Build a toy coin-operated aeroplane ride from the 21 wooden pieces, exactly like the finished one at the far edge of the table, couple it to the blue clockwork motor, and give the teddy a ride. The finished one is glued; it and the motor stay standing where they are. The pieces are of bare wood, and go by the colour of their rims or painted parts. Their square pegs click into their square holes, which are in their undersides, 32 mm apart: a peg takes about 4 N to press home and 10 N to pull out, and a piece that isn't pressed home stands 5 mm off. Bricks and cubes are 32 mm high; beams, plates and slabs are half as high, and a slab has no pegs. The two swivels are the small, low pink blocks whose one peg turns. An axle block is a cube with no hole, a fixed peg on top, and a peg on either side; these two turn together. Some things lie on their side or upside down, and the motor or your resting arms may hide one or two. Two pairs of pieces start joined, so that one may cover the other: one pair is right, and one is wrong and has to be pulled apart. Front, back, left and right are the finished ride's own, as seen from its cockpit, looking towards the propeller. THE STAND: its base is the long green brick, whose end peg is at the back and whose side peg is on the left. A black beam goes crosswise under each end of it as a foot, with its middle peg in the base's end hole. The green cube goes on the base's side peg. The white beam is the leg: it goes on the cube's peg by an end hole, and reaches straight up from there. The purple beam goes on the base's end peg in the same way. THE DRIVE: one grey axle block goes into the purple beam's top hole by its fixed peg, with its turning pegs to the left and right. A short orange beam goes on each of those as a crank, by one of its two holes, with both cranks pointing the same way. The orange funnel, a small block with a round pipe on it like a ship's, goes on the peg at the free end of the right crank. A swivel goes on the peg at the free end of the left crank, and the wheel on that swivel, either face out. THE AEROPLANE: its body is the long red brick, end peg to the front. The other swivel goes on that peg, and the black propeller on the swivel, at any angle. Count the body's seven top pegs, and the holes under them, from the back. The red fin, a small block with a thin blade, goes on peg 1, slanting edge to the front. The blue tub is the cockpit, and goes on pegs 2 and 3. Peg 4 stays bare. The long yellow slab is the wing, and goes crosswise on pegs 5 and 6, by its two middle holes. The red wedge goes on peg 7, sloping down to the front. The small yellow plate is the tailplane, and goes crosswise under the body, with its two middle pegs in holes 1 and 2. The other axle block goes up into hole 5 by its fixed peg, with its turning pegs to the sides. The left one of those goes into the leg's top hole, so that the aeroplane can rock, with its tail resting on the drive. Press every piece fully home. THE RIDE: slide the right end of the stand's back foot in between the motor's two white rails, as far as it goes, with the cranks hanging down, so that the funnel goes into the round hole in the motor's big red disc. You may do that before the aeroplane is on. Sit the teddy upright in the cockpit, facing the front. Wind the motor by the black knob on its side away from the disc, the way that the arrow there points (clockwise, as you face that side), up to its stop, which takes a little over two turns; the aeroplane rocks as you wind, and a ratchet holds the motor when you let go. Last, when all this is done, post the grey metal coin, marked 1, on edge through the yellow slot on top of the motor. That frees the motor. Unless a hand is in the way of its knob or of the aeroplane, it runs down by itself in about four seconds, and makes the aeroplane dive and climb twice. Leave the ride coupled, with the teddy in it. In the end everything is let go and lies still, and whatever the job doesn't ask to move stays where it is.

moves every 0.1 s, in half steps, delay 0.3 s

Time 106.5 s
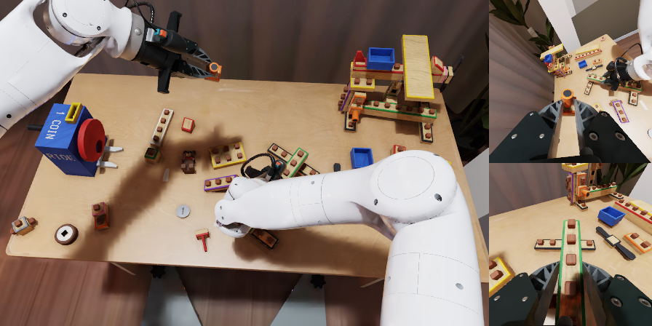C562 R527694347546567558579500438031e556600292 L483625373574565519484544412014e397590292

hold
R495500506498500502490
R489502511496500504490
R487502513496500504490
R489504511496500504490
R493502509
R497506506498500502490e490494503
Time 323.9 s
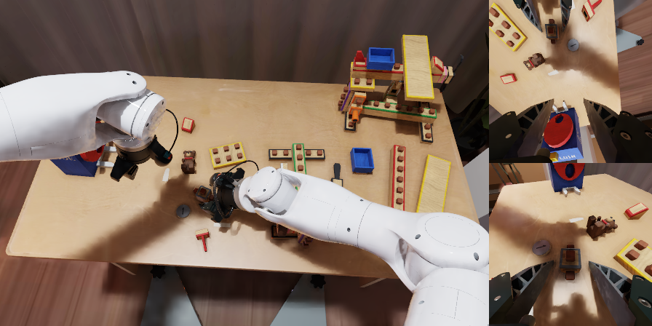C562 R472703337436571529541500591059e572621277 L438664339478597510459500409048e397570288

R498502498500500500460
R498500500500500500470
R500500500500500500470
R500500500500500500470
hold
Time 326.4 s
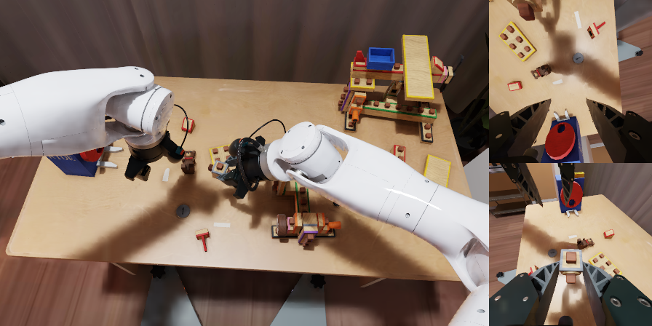C562 R485670337433571522532501595030e586605272 L447665339486599508463502407058e400571290

R551484510502494500490 L550510500497492486500
R558480503500488500490 L566510499497490482500
R575478510500490498490 L574512498494490478500
R553482510 L552510500497492486500
R551482510502494500490e511498487 L552510500497492486500
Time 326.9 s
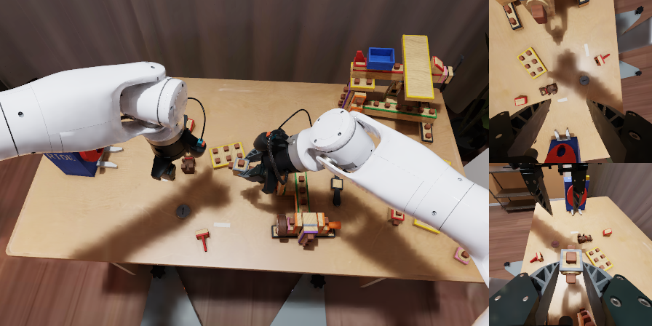C562 R498665337431571515522501598030e591600268 L462667340500600504471504404058e403576293

R559480505500488500490e509498487 L566510499494490480500
R571478510500490500490 L574514498494488478500
R551484508 L550512498495492486500
R551488508502494500490 L552510496495494486500
R560494503500488500490 L566510501497490482500
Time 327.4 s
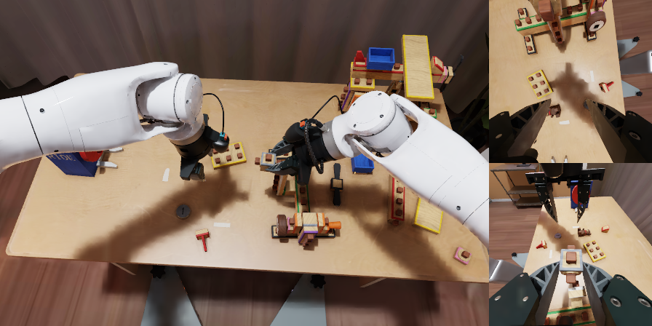C562 R513661338430571508512501599030e594598265 L478669340517599502480505402058e406582296

R573496510500490498490 L576512498494488480500
R551498508 L552510496495492486500
R531524506500496500490 L552510498495492484500
R522546502 L560510499495490482500
R522556498498496500490 L562512497495492484500
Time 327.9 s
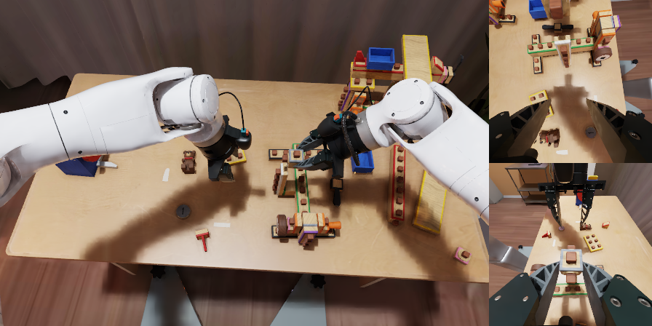C562 R527659339430571502504501600030e594597264 L494670340531595500488504401058e411589298

R516546499 L552510496497494486500
R510528499 L532506497497496490500
R504522498 L524506496495496492500
R504524500 L526504500497494492500
R504526500500498498490 L526506498498496494500
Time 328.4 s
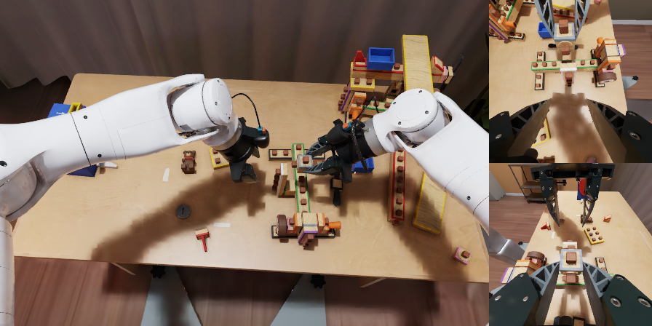C562 R533668340429571501502501600030e593600266 L507672340543591500495502400058e415596300

R502520500 L522506496498498496500
R500514500 L518504499498498496500
R502514500 L516504499498496494500
R502516500 L516504499500496494500
R502516500 L516506497
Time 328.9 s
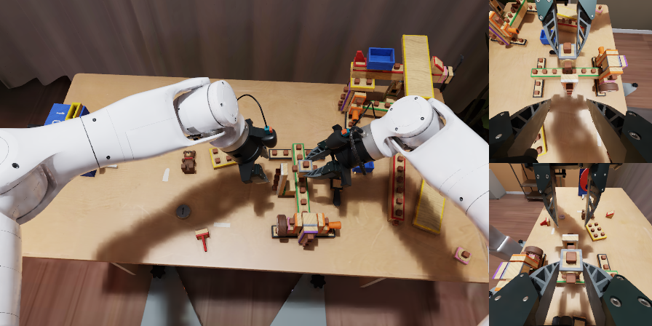C562 R534673340430571500501501600030e592601267 L512672340547588500498501400058e417599300

R502512500 L514504495498500496500e508496503
R502506500 L508502497
L498502502
hold
hold
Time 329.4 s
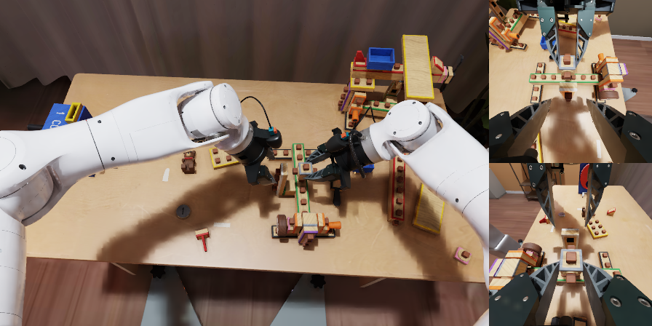C562 R534676340430571500501501600030e591603267 L515673340551586500499500400058e418600300

hold
L510518499
L518532499502500502500
L518536495
L516530495
L512526497
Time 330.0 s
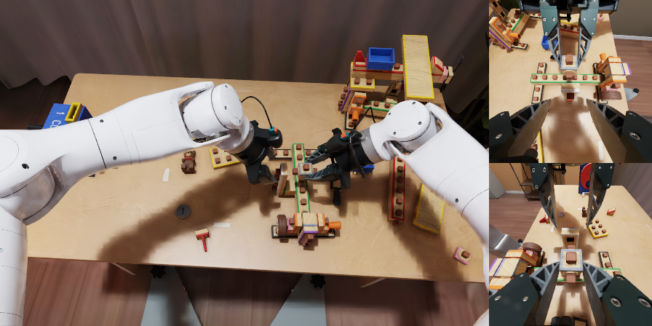C562 R534676340430571500501501600030e591603267 L517674341551586501500501400058e419600300

L510522497
L506520498
L504514498
L506516498
L508516497
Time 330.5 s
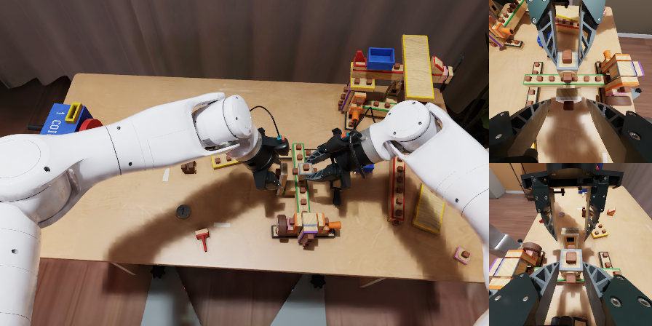C562 R535676340430571500501501600030e591603267 L520681340550587501500501400058e423604301

L506518498
L504512498
L500508498500498500460
L500504498500500500460
L500504496500500500460
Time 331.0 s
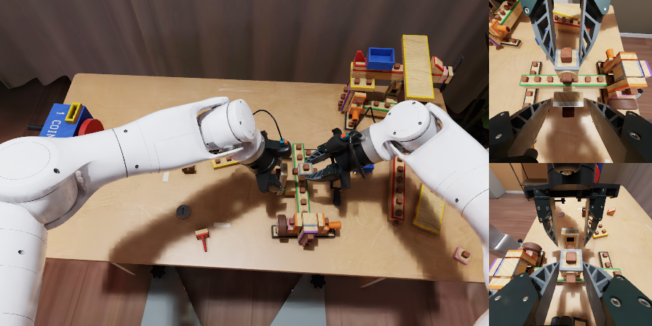C562 R535676340430571500501501600030e591603267 L522683340550587501500501400058e425605301

L498502500500500500469
L498502498500500502469
L498502498500500502469
hold
hold
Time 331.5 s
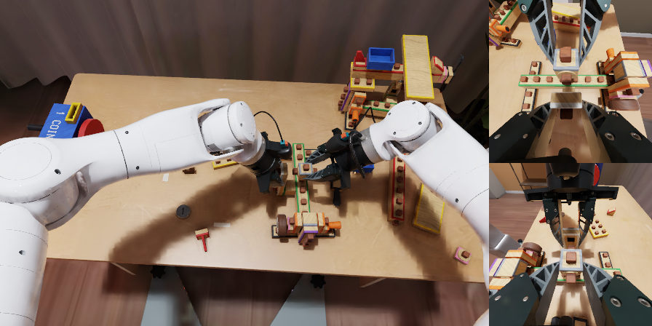C562 R535676340430571500501501600030e591603267 L522684340550587501500502400031e425605300

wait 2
R494498499
R488498497498500502490
R484496497
R488498499
R494498499
